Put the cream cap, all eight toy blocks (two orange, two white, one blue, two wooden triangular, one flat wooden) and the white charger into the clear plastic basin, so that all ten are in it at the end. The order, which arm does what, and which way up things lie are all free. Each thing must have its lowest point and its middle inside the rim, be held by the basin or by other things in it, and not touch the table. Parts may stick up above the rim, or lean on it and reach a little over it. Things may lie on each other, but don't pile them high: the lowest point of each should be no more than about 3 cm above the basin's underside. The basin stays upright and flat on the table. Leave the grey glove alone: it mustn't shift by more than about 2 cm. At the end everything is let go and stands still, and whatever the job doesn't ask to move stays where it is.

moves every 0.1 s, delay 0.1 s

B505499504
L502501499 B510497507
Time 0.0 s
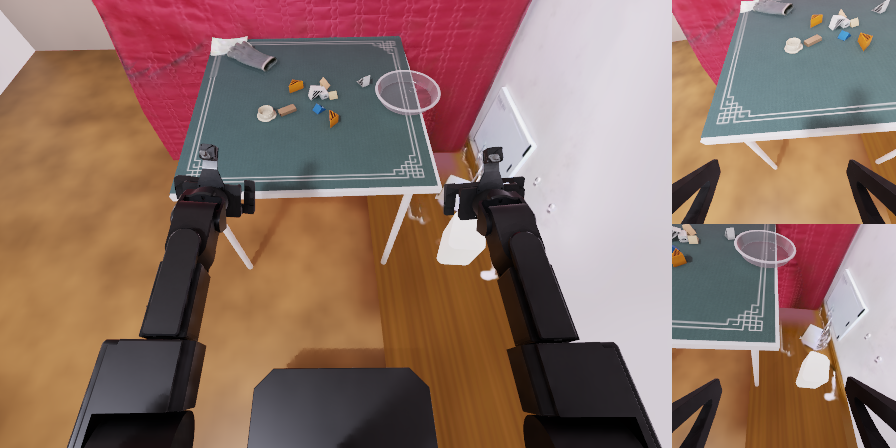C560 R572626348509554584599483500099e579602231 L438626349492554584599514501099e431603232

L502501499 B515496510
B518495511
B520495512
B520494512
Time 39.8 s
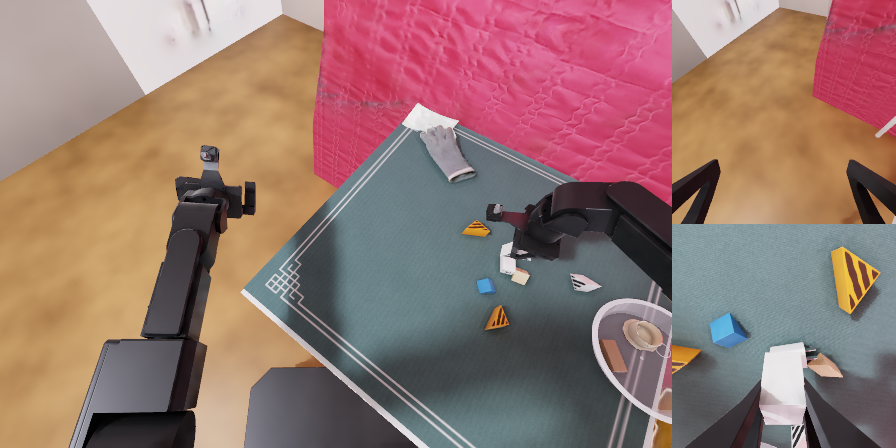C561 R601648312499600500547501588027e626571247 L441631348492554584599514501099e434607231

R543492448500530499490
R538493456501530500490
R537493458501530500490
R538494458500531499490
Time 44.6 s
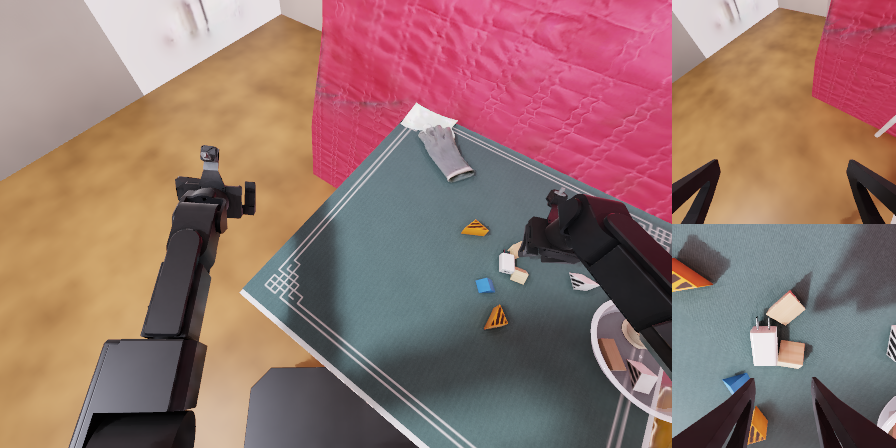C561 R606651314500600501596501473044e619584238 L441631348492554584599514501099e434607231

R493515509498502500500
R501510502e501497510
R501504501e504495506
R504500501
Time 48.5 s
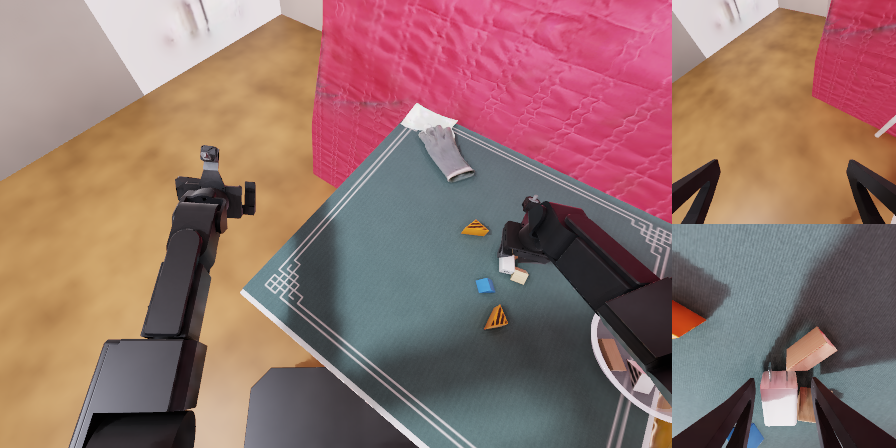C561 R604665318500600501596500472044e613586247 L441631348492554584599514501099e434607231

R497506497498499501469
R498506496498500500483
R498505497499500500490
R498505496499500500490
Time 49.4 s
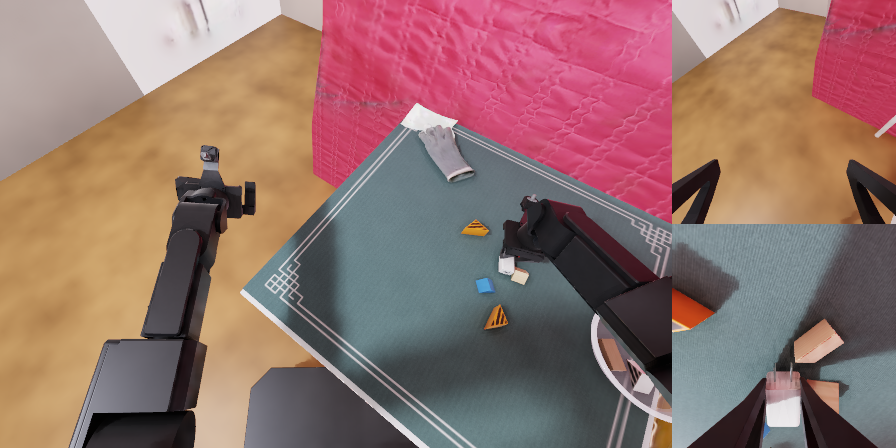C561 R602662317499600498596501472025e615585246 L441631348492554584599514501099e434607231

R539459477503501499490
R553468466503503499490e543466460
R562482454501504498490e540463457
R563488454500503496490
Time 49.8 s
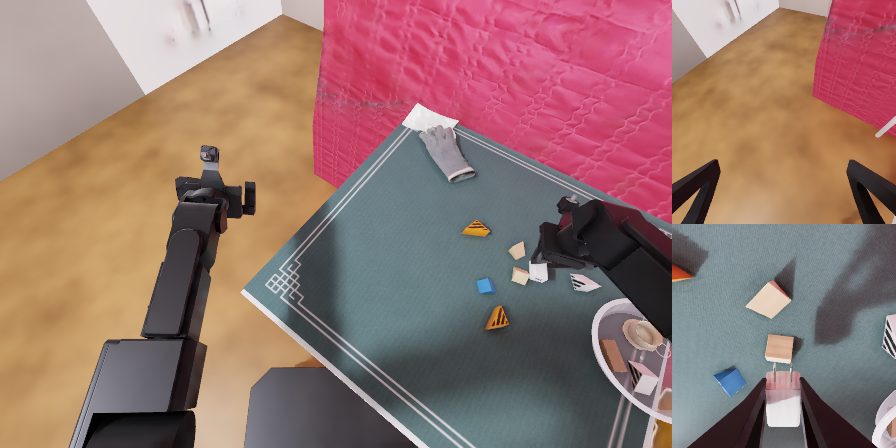C561 R614651306497600499595503469025e626576235 L441631348492554584599514501099e434607231

R558492455500504498490
R557493455501504499490
R563493454500505497490
R566493453499506497490
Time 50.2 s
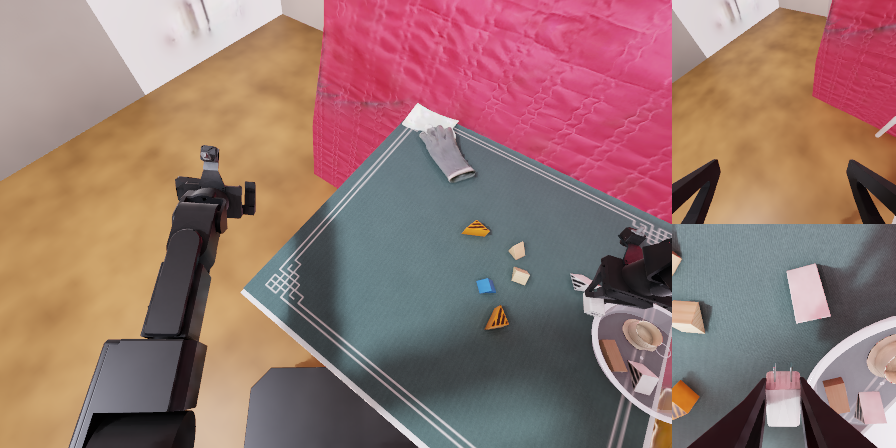C561 R635650288497600500594503465025e635565220 L441631348492554584599514501099e434607231

R566494453499506497490
R566495452499505497490
R564497455499505497490
R563499457499505496490
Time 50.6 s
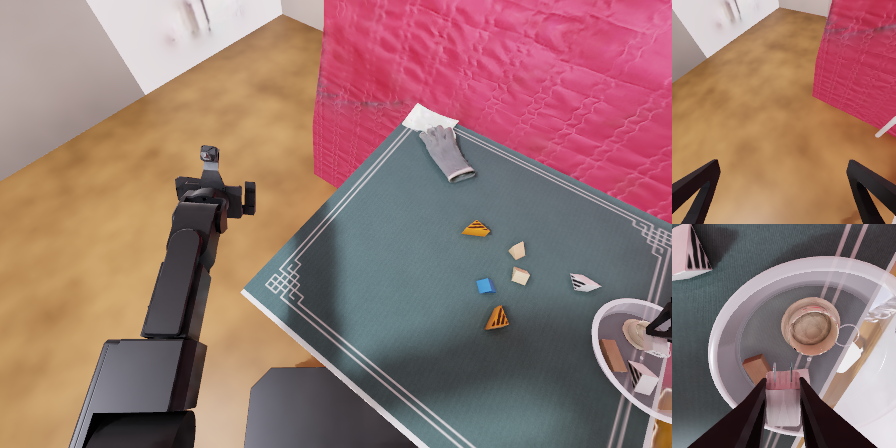C561 R656650270496600501592504460025e640555211 L441631348492554584599514501099e434607231

R549507467499505497490
R539515475498504497490
R521518490
R508520498
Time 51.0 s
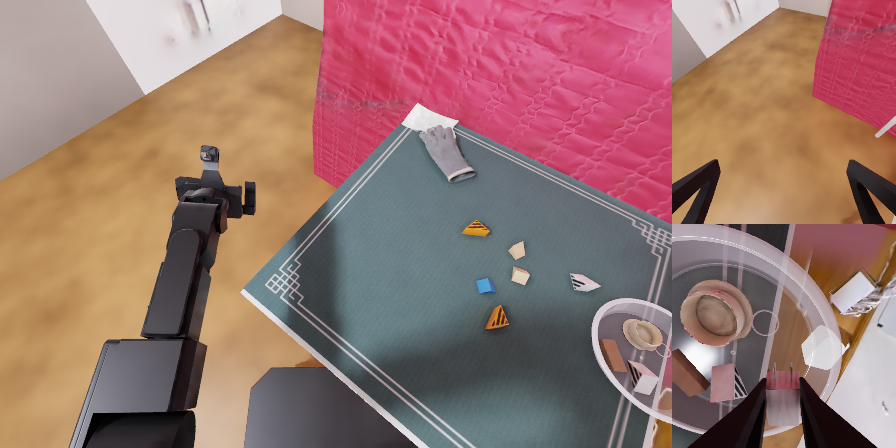C561 R673654258500600500590500456025e640553210 L441631348492554584599514501099e434607231

R500513499
R502504500
R504497501
R504496503
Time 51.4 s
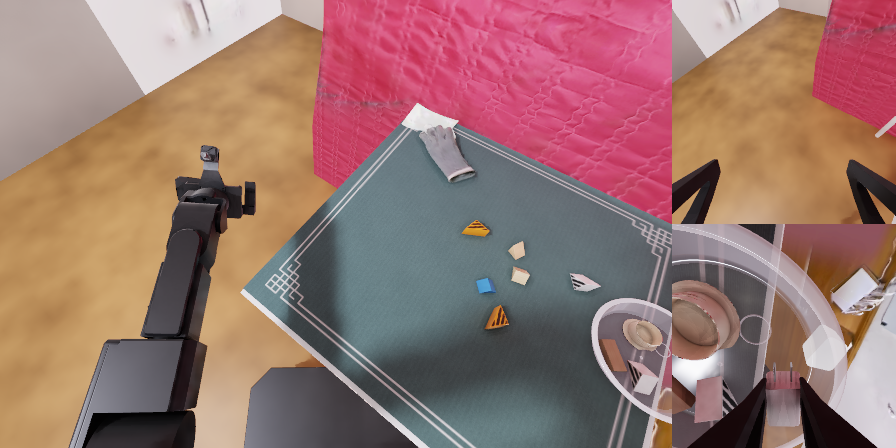C561 R673659257499600500589501455025e639557212 L441631348492554584599514501099e434607231

R504496503
R503497503
R502498503
R502498503
R501498503
R502498503
R502498502
R502499502
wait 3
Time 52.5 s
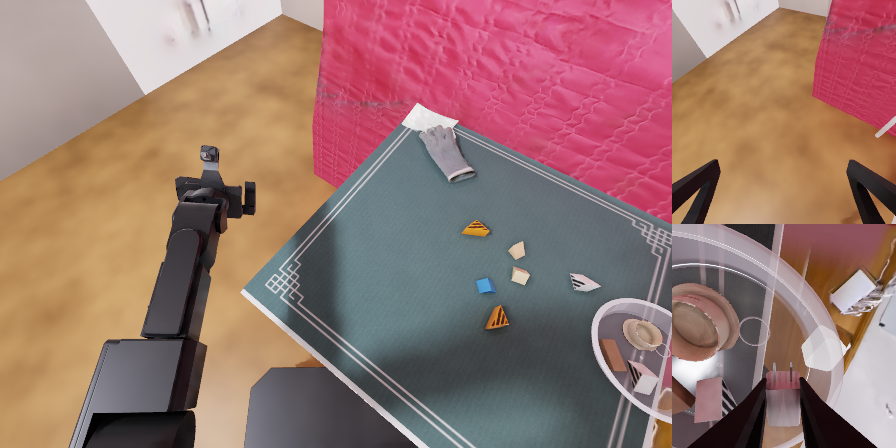C561 R673659257499600500589500455025e639557213 L441631348492554584599514501099e434607231

hold
R501506499
R501512499
R500517498
R497520494
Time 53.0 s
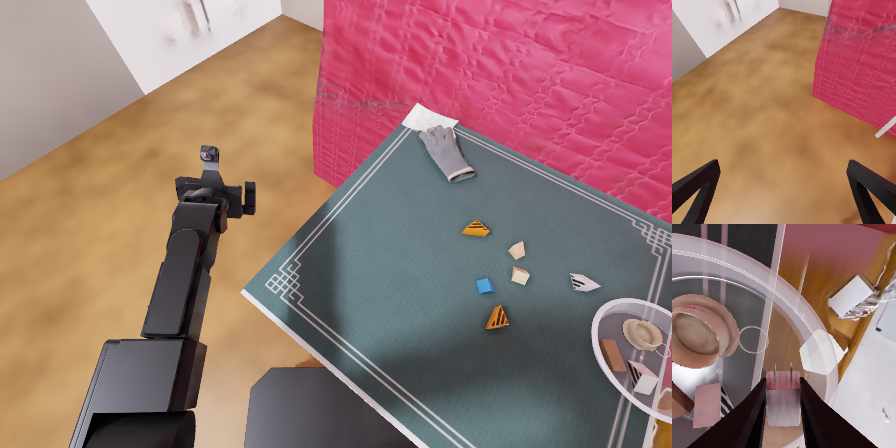C561 R675659259501600501590500457025e639558214 L441631348492554584599514501099e434607231

R493521492
R493517492
R495511494499501501514
R495509495499501501514
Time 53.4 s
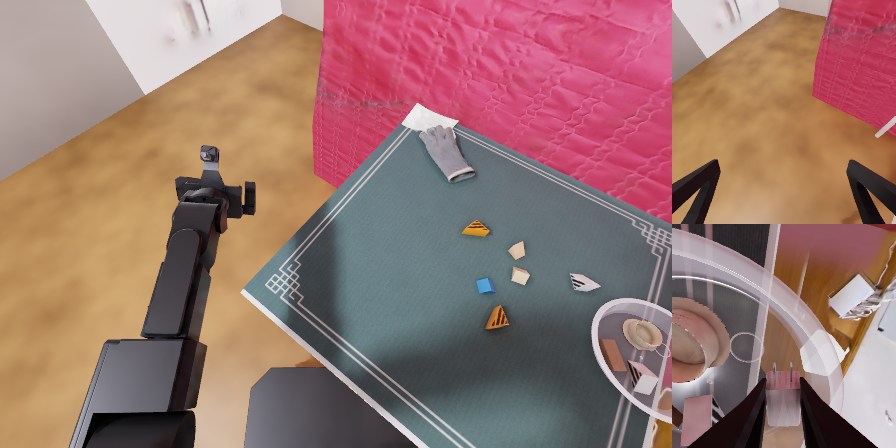C561 R675662258501600501590500456027e638560216 L441631348492554584599514501099e434607231

R494508496499500502511
R494508496
R495509496
R495509495
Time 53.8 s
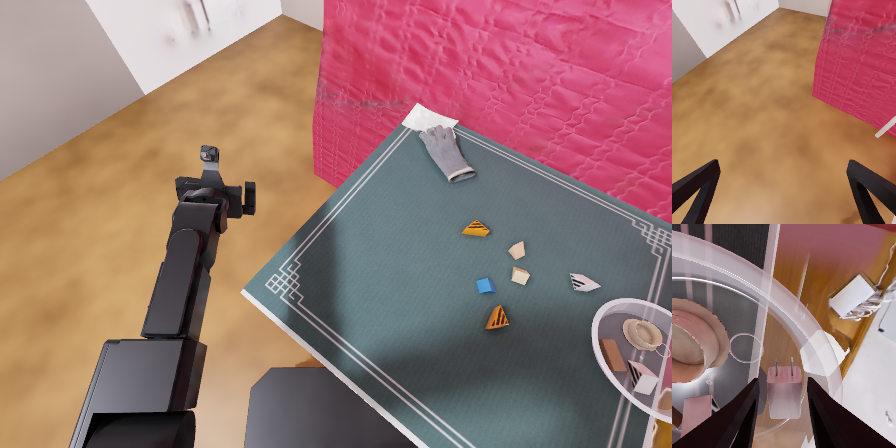C561 R676663258500600501590500456038e638561217 L441631348492554584599514501099e434607231

R494507497
R496496498
R499485499
R497470503
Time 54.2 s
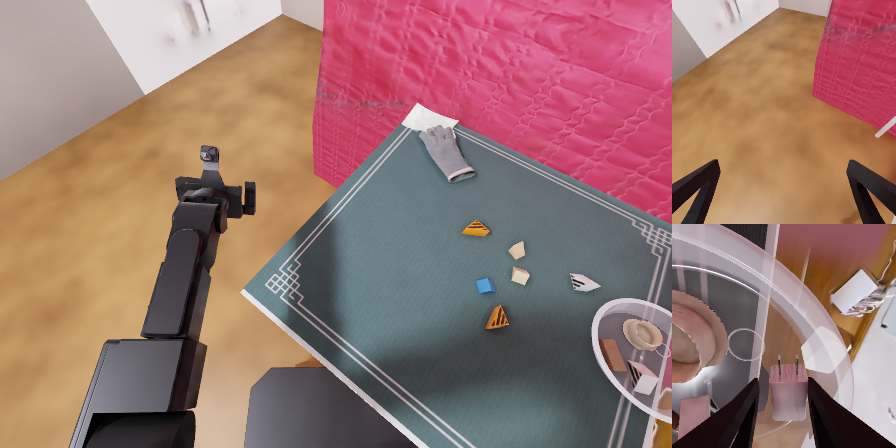C561 R673664257499600499589501455038e638560216 L441631348492554584599514501099e434607231

R501453511502497498500
R489451532503491498518
R473458549503488500518
R459474563504486502510
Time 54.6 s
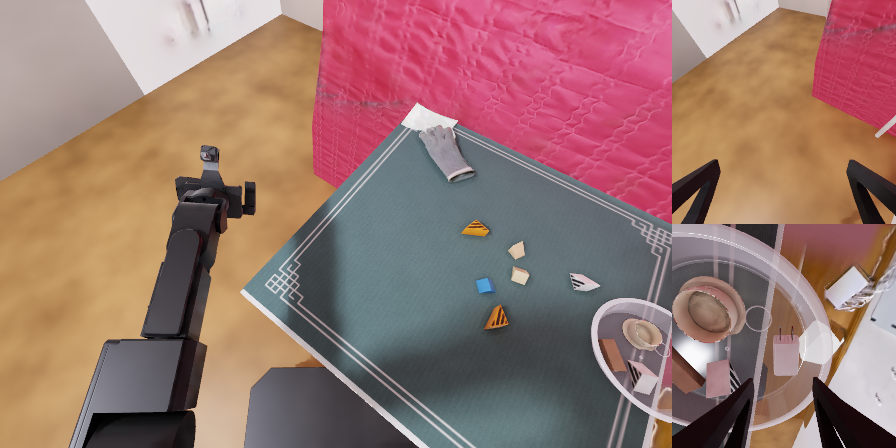C561 R671650259501600496591498458051e641551211 L441631348492554584599514501099e434607231

R457483565504485501500
R457492565504486501500
R454500558502487502500e489529527
R454508553501489502500
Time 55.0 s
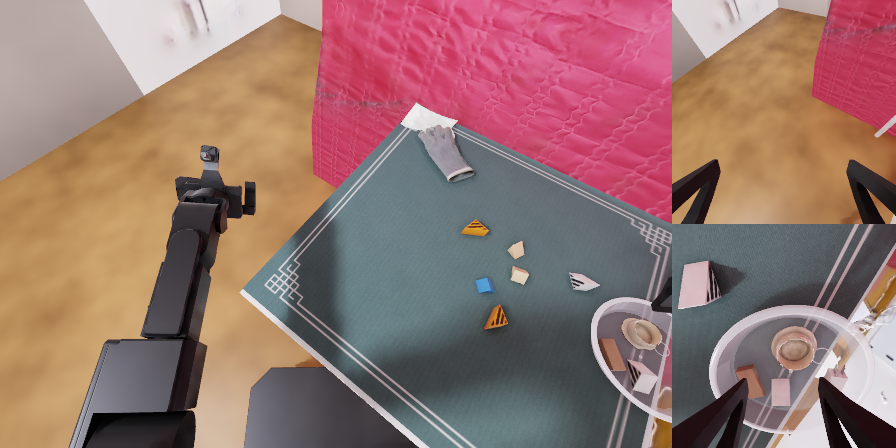C561 R657644283501600499597498476056e641554219 L441631348492554584599514501099e434607231

R457509551502491502500
R472514537501494501500
R484521524
R496525505
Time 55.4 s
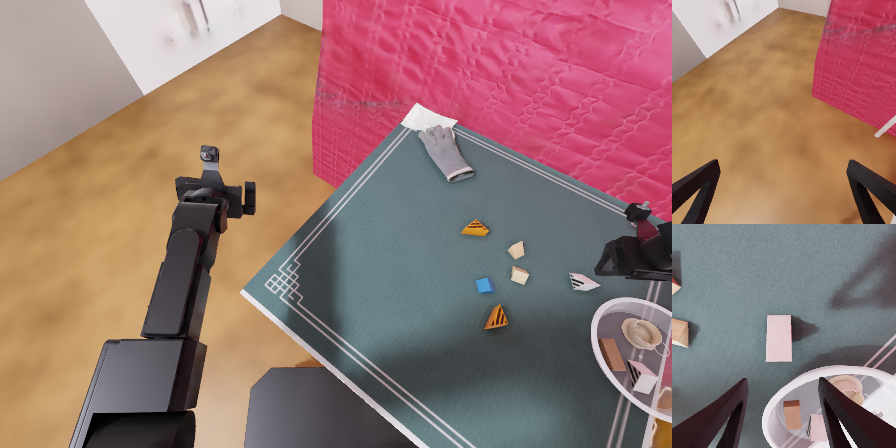C561 R642647301500600501599500487056e635565230 L441631348492554584599514501099e434607231

R499524498
R503512498
R503504500
R501500502
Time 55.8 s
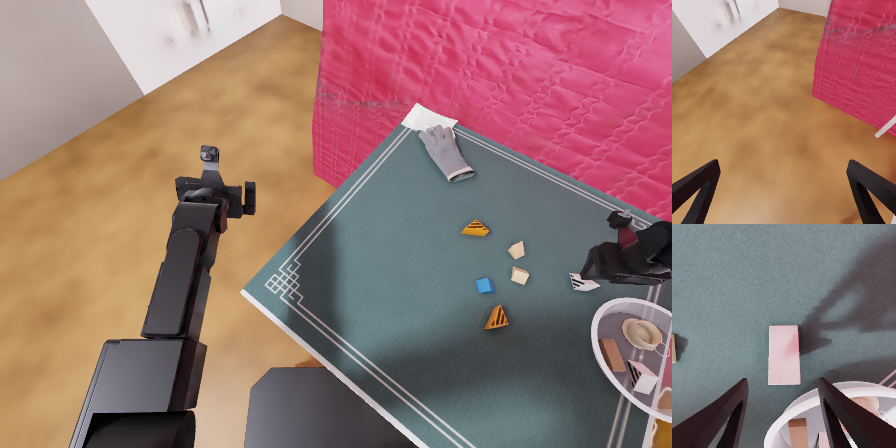C561 R641655301499600499599500486056e632568234 L441631348492554584599514501099e434607231

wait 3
R501508501
R501515501
R499521499
R498523498
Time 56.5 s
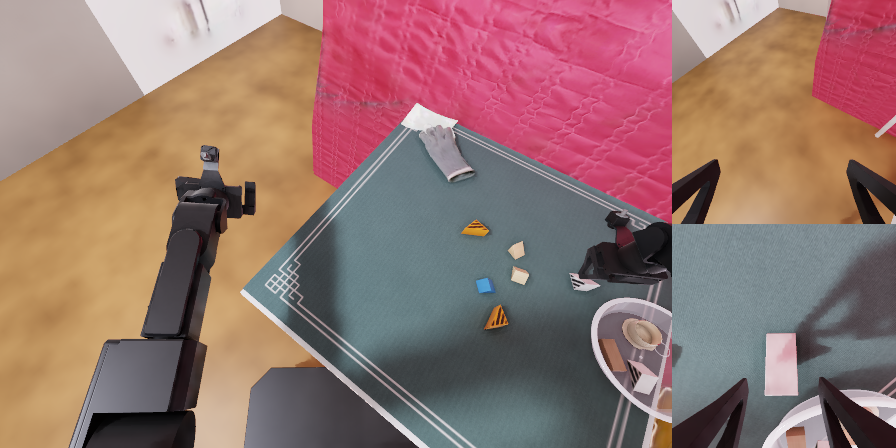C561 R642657302500600501599500487056e631569235 L441631348492554584599514501099e434607231

R500520498
R500517498
R501512498
R500509498
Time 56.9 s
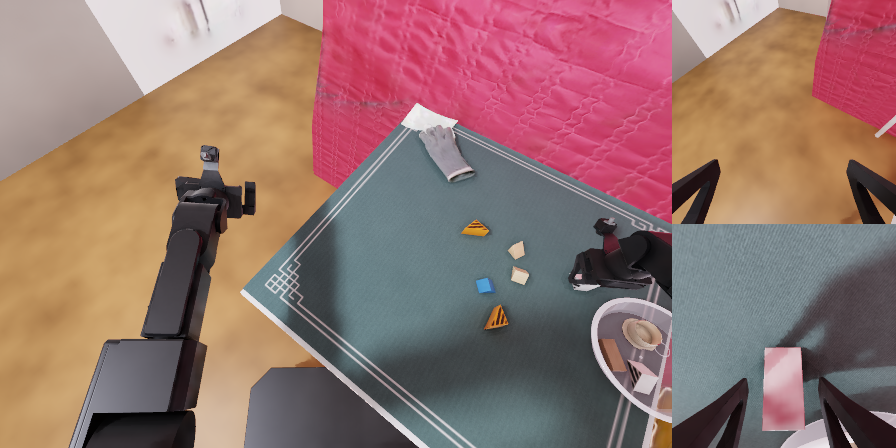C561 R642664302500600500599500487056e629572238 L441631348492554584599514501099e434607231

R500505499
R499503500
R499502501
R499501501
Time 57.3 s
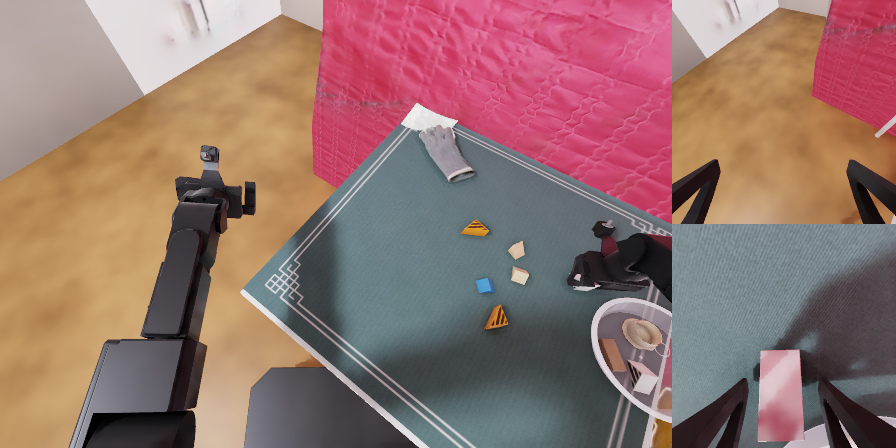C561 R642666302500600500599500486056e628573239 L441631348492554584599514501099e434607231

R499501501
R498501500
R498502500
R498501500
R499501500
hold
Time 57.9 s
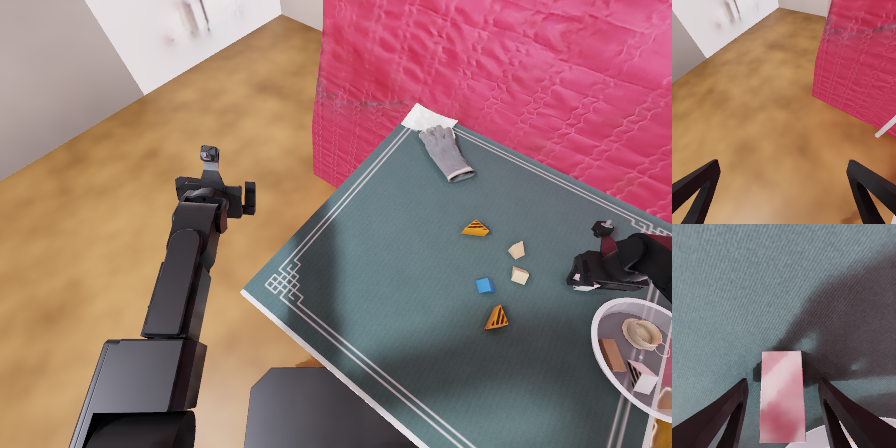C561 R642666302500600500599500486056e628573239 L441631348492554584599514501099e434607231

hold
R500501500500500500460
R500501500500500500460
R500501500500500500475
R500501500500500500489
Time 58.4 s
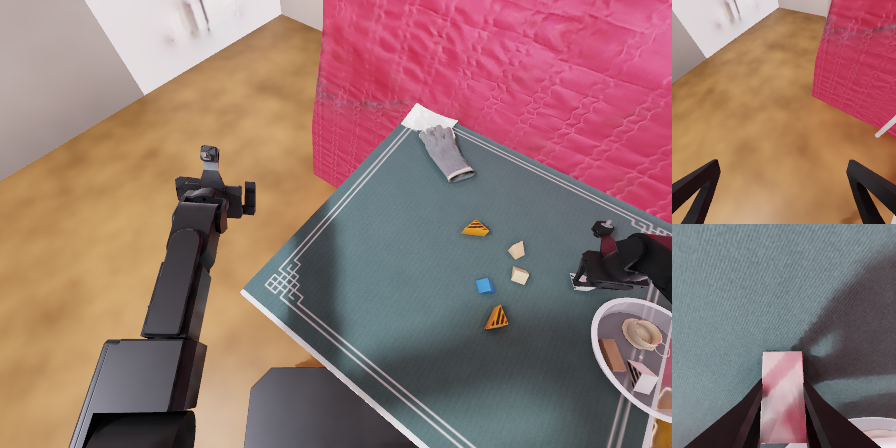C561 R642666302500600500599500486028e628573239 L441631348492554584599514501099e434607231

R500501500500500500489
R500501500500500500489
R500492500
R500483500
R501467498502498500490
R509453493
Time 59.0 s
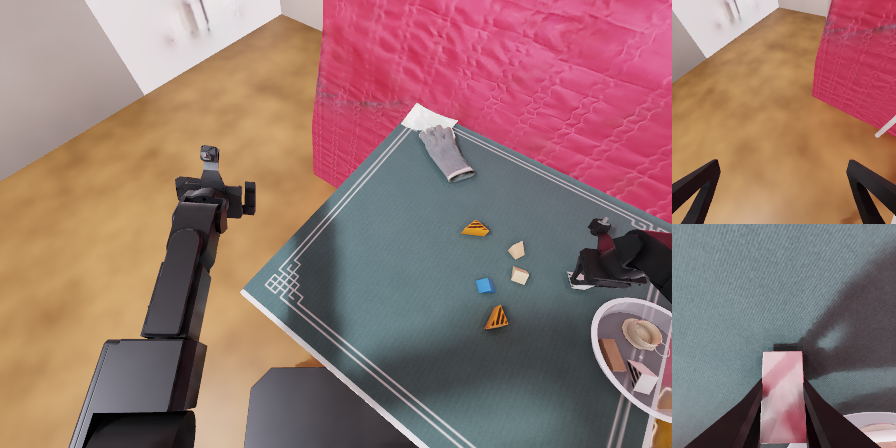C561 R639663302499600498599501487027e629571237 L441631348492554584599514501099e434607231

R520454474502495499490
R522461458503491499490
R527478438500490498490
R525487435499489499490
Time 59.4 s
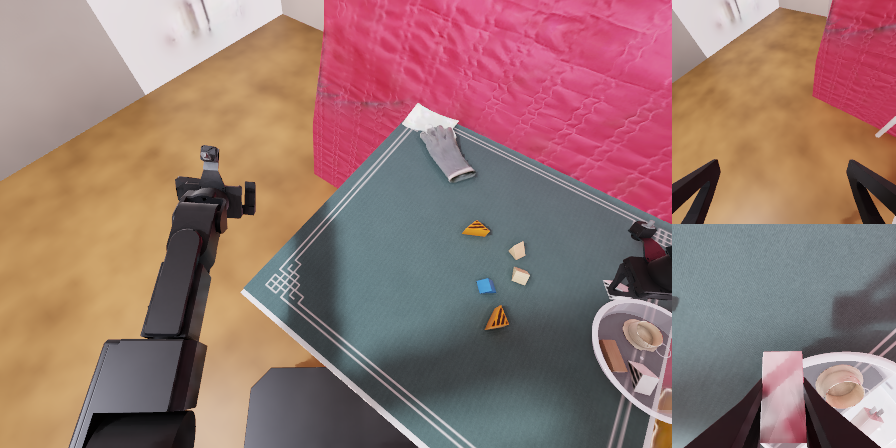C561 R646649288498600500600502494028e638559223 L441631348492554584599514501099e434607231

R525492438500489499490
R526494438500489498490
R527497439498491498490e507467480
R525500444498492499490e504476484
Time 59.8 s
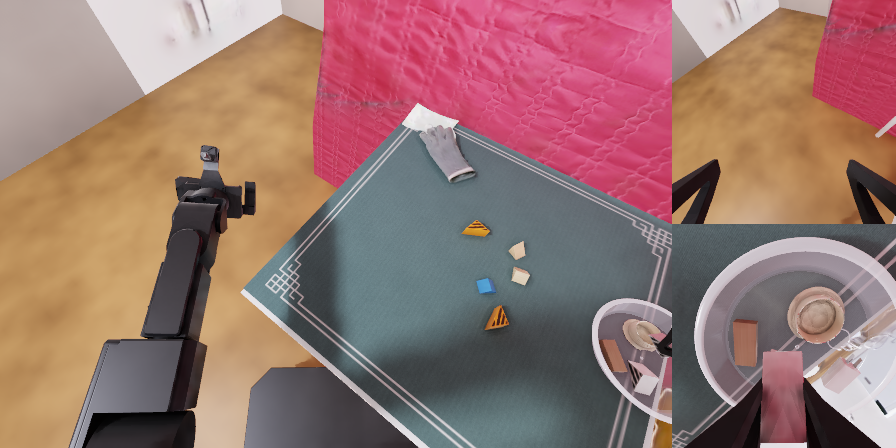C561 R654648262499600500599501511027e644543211 L441631348492554584599514501099e434607231

R521510462500497499490
R521518469498499497490
R513519490
R503522494
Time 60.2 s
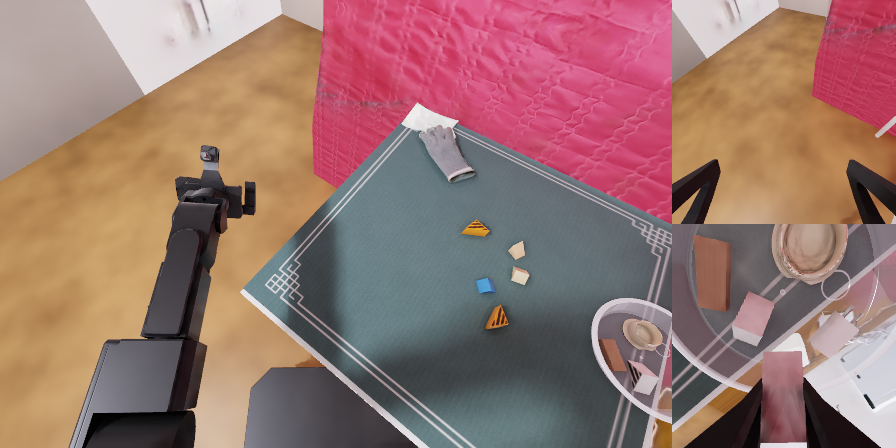C561 R661652247500600500598500518027e644540207 L441631348492554584599514501099e434607231

R501513499
R504504501
R505499501
R505499501
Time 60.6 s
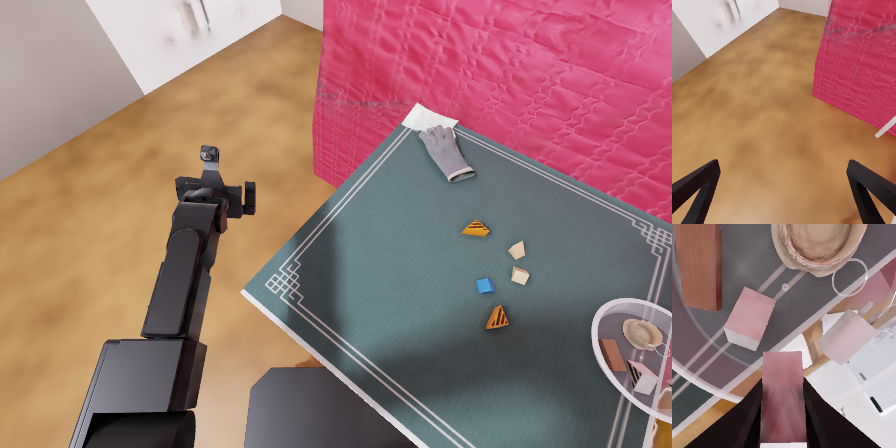C561 R660656246499600500599501517027e643545207 L441631348492554584599514501099e434607231

R504499502
R504499502
R503499502
R502500501
hold
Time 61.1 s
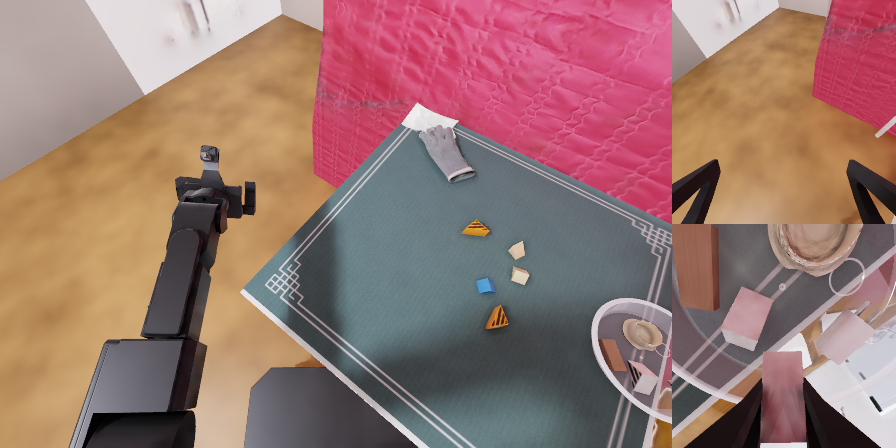C561 R661656246499600500599501516027e643545207 L441631348492554584599514501099e434607231

hold
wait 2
R501507501
R502514501
R502519500
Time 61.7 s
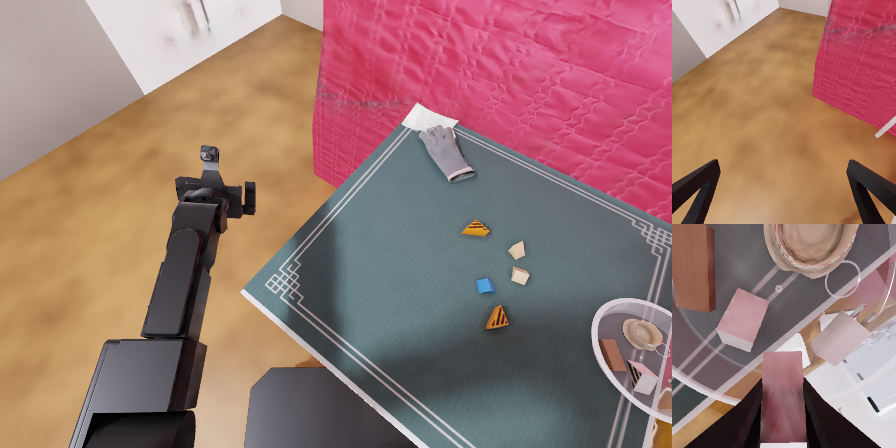C561 R662657247500600500598500517027e643546207 L441631348492554584599514501099e434607231

R497523494
R497519493
R498513496
R499507497499500500514
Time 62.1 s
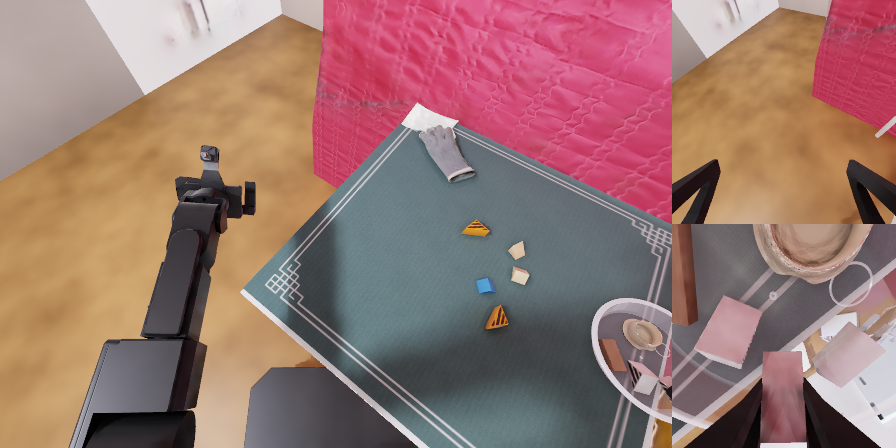C561 R662663247500600500599500517027e641551209 L441631348492554584599514501099e434607231

R498505498500500500514
R497504496500500501511
R496504496
R497505495
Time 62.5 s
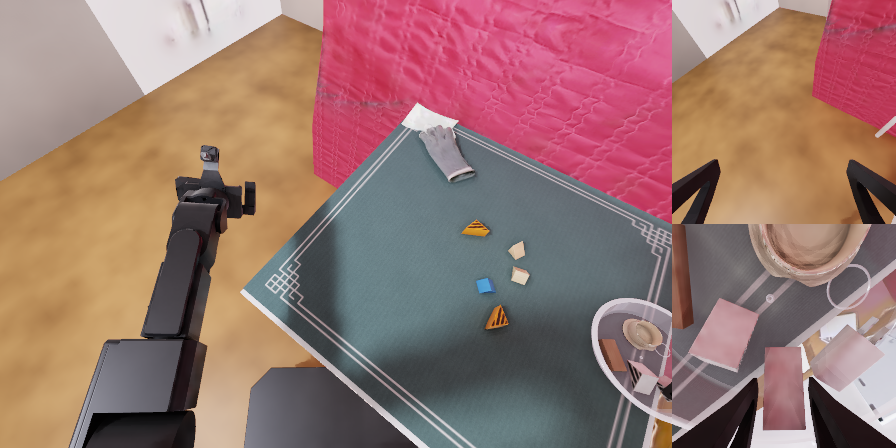C561 R663663248500600501599500517040e641552209 L441631348492554584599514501099e434607231

R497504496
R497504496
R498494497
R499484498
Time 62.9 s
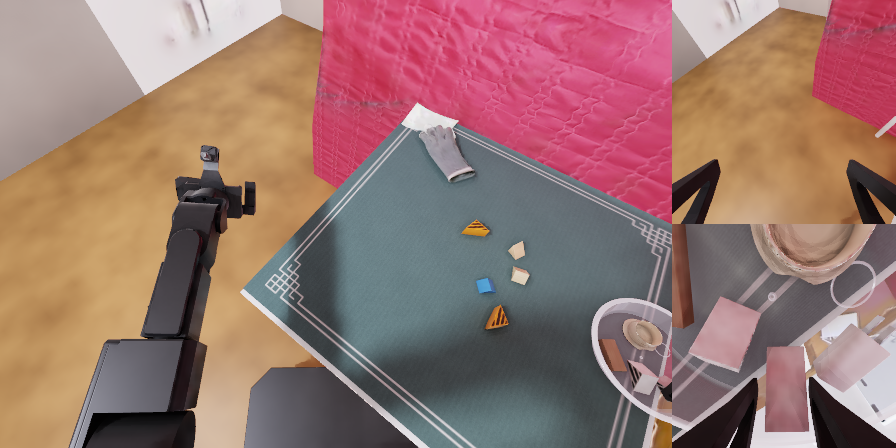C561 R662664247500600501599500516040e641551209 L441631348492554584599514501099e434607231

R495468504499497500500
R497453517501495499500
R481457542503488499516
R464471555502484500516
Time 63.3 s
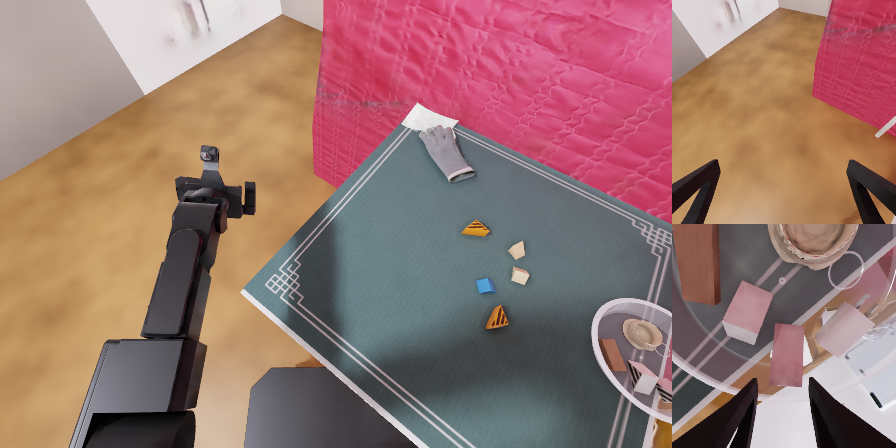C561 R661653246500600497598500518044e643543208 L441631348492554584599514501099e434607231

R448485567504480503509
R448491565504478502500
R448497561503478503500
R447501558502477503500
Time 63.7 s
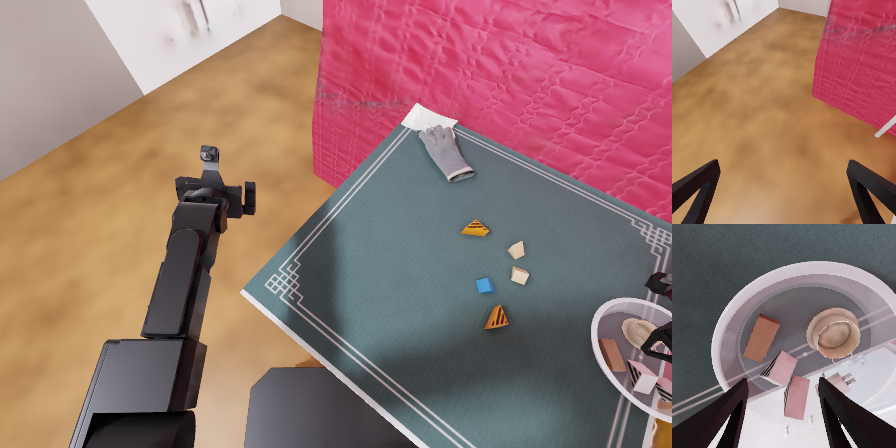C561 R646647269501600498590499544056e644545215 L441631348492554584599514501099e434607231

R450500560502476502500
R452498560502475502500
R455499559502476501500
R458500557501477501500
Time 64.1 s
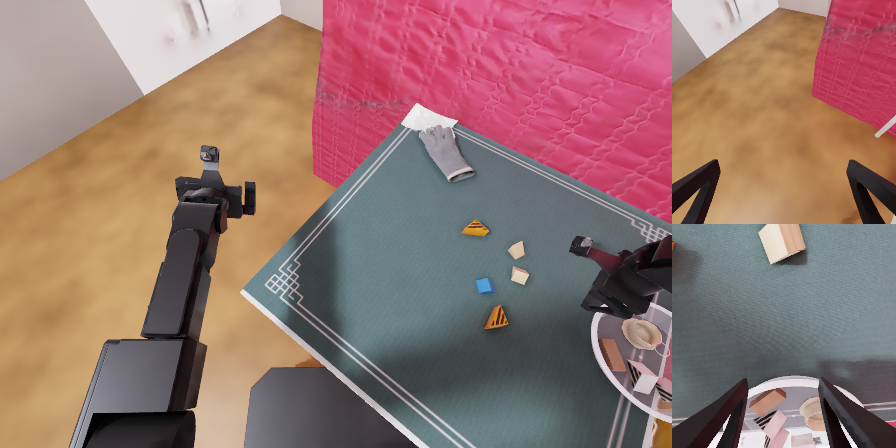C561 R625647292500600499567501574056e638558229 L441631348492554584599514501099e434607231

R457501557501478501500
R459501558501479500500
R458501556501480501500
R458501556501482501500
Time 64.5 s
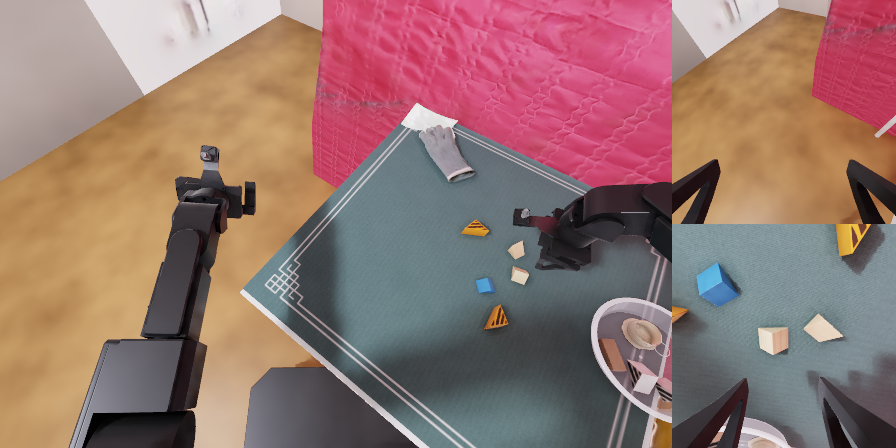C561 R608647314500600499538500593056e628567250 L441631348492554584599514501099e434607231

R462504552500486500500
R463506550499489500500
R474515535499493500500
R484523523499496500500
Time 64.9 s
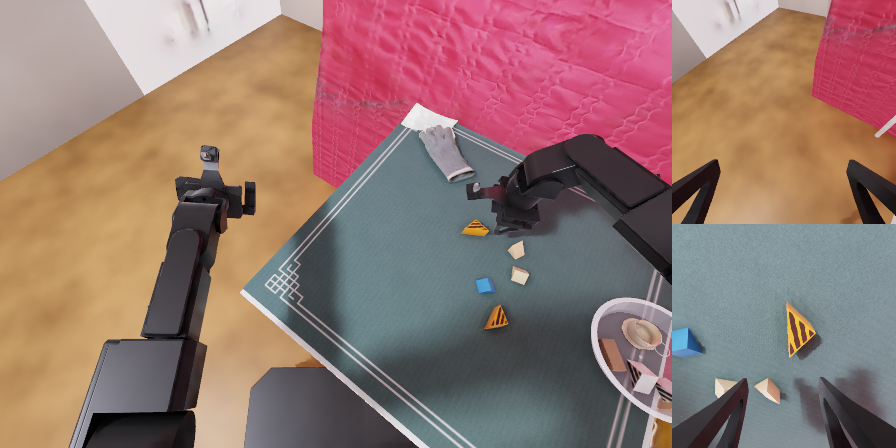C561 R591649335499600501516499599056e614568272 L441631348492554584599514501099e434607231

R499526505
R506524497497502498500
R507512498
R504503501
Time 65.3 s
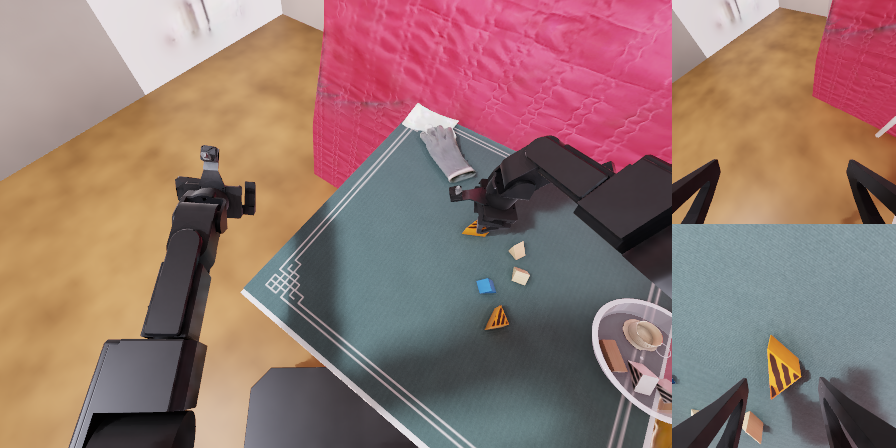C561 R588658338499600499514501599056e606567280 L441631348492554584599514501099e434607231

R501498504
R501498503
R500499502
R500499502
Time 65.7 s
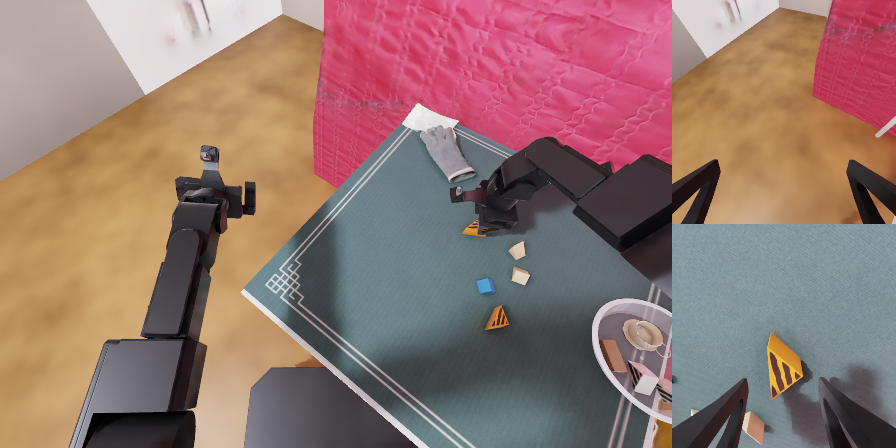C561 R589658338499600499515501599056e605567281 L441631348492554584599514501099e434607231

R499499502
R500499502
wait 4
R500508501
R500515502501500499500
R500519498
R500520495
R503515496
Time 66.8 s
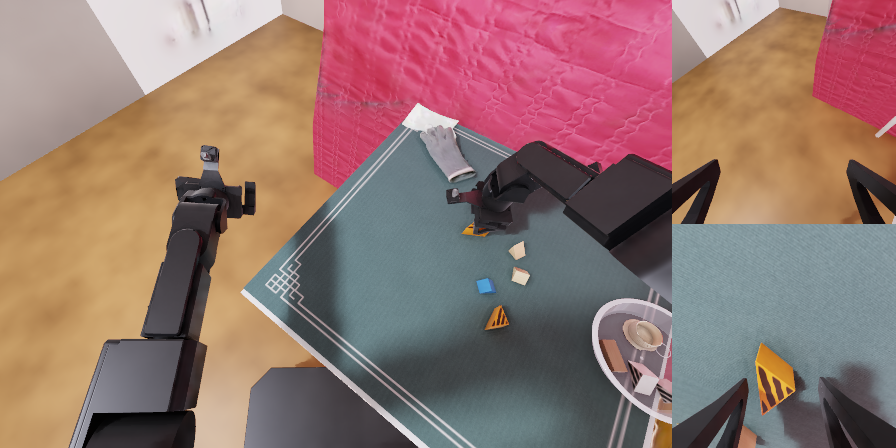C561 R588662340499600501514499599056e603568283 L441631348492554584599514501099e434607231

R504511497
R503506499
R502504498
R501503498
